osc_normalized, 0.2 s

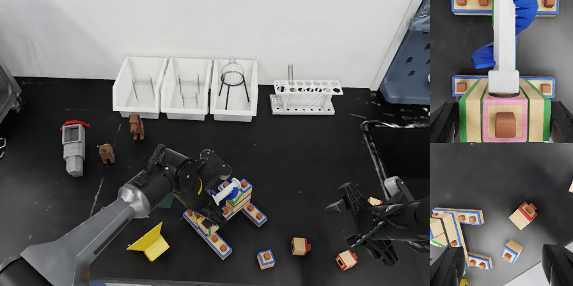R 295 -224 175, 36 34 -87, -67 -56 -49, 56. L 342 65 133, 20 -21 -96, -70 -71 1, 63. Camera -1 24 766, 65 3 -76, 5 -100 0

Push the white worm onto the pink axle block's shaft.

[0.000, 0.000, 0.000, 0.000, 0.000, 0.000, -0.14, -0.025, -0.003, -0.007, 0.000, -0.005, -0.017, 0.55]
